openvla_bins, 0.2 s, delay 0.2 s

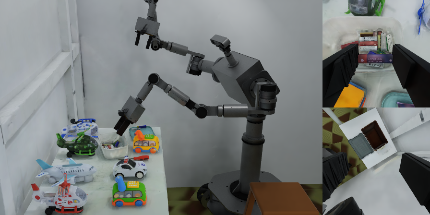R -121 -397 2237, -28 94 20, -86 -34 38, 72. L -202 107 1679, -56 82 9, -33 -32 89, 49. Camera 766, 0 -94 -34

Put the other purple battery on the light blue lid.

128 128 128 128 128 128 255 153 137 163 134 142 107 159
